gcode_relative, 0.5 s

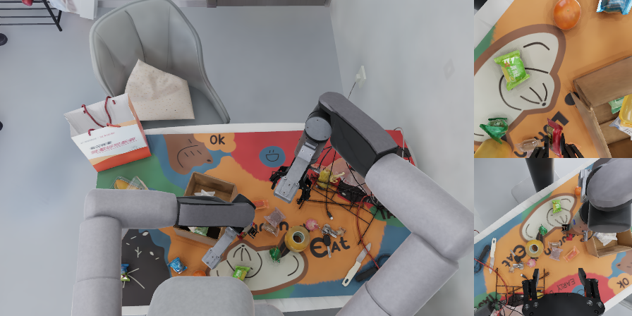R 372 -184 303, -28 20 -94, 56 83 0, 70. L 339 -83 58, 12 -12 -99, 67 74 -1, 18. Camera 47 -30 1237, 42 -2 -91, -4 -100 1

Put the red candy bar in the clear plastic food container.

T1 G91 G1 X0.0 Y0.0 Z0.0 A0.0 B0.0 C0.0 S70.4
T2 G91 G1 X14.6 Y58.3 Z99.0 A0.0 B0.0 C0.0 S11.3
